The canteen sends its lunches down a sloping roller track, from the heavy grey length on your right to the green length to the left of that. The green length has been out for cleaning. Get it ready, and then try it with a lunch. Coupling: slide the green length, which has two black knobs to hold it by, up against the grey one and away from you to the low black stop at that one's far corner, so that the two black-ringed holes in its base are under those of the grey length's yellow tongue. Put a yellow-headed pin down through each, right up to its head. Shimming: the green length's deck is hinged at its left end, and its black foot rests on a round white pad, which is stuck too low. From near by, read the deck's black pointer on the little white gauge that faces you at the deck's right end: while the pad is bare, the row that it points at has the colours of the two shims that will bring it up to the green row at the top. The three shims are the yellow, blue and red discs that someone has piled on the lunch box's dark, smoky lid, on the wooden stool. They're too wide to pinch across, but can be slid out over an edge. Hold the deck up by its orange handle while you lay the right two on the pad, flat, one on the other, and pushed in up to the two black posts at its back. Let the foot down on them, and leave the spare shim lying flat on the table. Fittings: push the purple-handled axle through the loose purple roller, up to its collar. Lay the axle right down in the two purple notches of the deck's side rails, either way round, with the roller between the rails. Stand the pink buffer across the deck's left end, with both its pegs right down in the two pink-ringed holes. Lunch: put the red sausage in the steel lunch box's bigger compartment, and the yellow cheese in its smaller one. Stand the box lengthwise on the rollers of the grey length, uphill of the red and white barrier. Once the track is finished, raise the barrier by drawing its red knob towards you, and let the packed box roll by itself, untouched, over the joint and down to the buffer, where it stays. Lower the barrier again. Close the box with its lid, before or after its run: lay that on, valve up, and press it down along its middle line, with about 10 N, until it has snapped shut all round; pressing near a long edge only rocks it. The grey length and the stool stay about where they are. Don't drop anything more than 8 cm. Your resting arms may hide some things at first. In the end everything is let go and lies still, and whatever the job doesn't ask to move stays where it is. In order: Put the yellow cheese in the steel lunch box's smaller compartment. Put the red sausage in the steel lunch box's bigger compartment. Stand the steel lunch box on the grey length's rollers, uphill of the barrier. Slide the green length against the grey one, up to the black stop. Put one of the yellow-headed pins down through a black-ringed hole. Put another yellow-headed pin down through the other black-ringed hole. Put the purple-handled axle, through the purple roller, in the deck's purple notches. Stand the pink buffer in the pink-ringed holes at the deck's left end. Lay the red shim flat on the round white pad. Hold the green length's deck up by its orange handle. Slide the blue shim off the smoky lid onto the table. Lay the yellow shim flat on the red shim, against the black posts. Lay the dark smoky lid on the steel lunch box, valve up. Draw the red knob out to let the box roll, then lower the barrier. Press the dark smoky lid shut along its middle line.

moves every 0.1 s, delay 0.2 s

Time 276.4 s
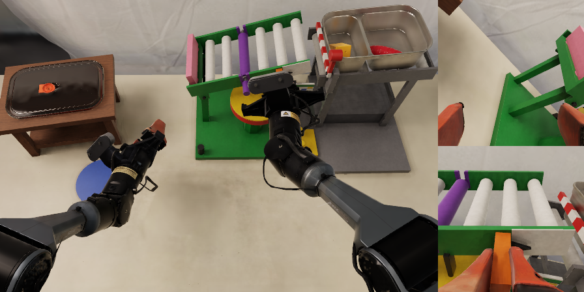C559 R534655380505525597595470503015 L457680362516532594563424516081

L430499497492479481511
L430499497494478480505
L431499497495478480500
L433498503496478480500
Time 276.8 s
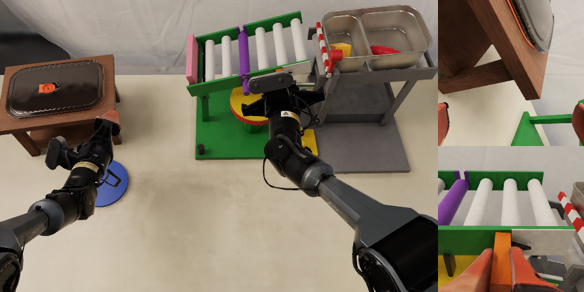C559 R534655380505525597595470503015 L433680362499539592538415536102

L436497510498478479500
L455499527500483481500
L473506540500489483500
L490507530499495489500
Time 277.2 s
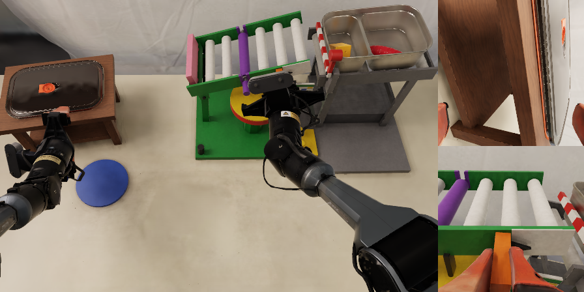C559 R534655380505525597595470503015 L409679364485544588507411546102

L498505514499498495500
L501502502
hold
hold
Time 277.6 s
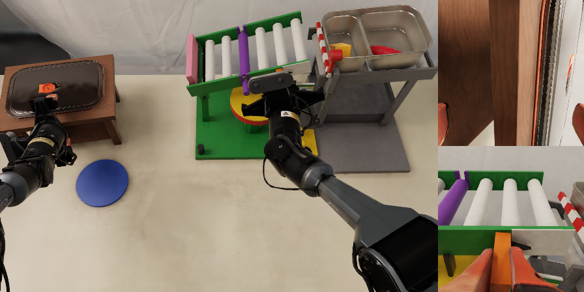C559 R534655380505525597595470503015 L405681373484547587494412546102

hold
R504508501500500505490 L500504510
R507516501500500510490 L498508521501500499500
R510522501500500515490 L498514518
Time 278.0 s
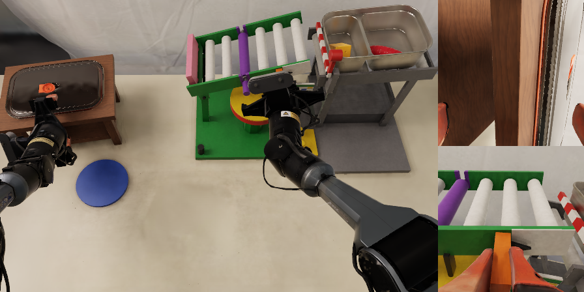C559 R534656380505525597596471503015 L404682373484547587494412547102

R510524501500500517490 L500519510
R508521501500500514490 L501513504
R506517501501500512490 L501511500
R504513501500500509490 L502511498
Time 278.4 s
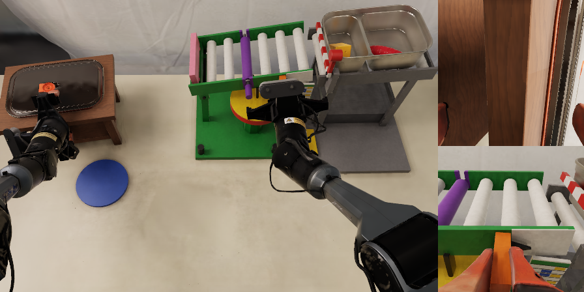C559 R537662380501525597599484503015 L403684378483545588493411544102

R503510501500500507490 L502511497
R502505501500500504490 L503512490
R502505501500501504490 L504512482
R502505501499501503490 L505512476
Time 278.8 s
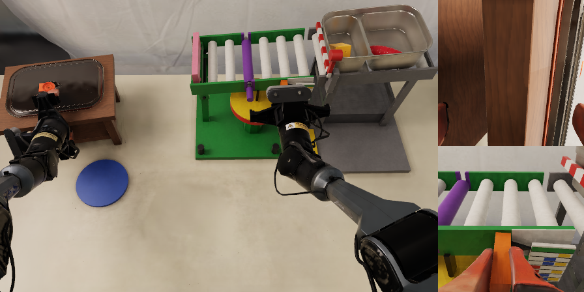C559 R538665380498525597600492504015 L403684379483544588493410543102

R502505501499501503490 L506512472496501499500
R502505501499501503490 L506512471496501499500
R502505501499501503490 L506512470496500499500
R502505501499501503490 L505512470496500499500
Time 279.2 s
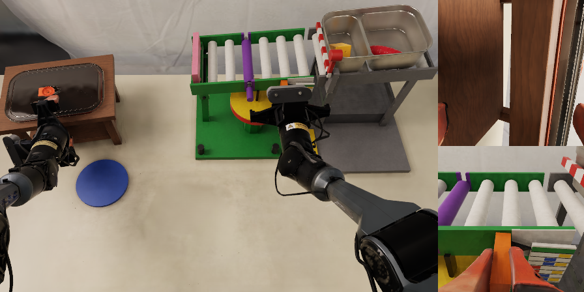C559 R538665380498525597600492504015 L404684374483543589494410542103

R502505501499501503490 L505512470496500499500
R502505501499501503490 L506512470496500500500
R502505501499501503490 L506512470496500499500
R502506501499501503490 L504512477496500499500
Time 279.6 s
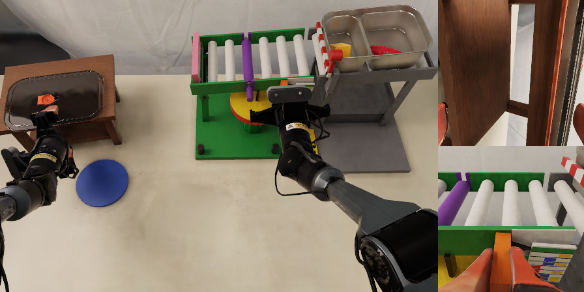C559 R538665380498524597600492504015 L405684366483543589494409542104

R502505501499501503490 L503511485496500499500
R502505501499501503490 L502511490496500499500
R502505501499501503490 L502511491496500499500
R502505501499502503490 L502498490496500499500
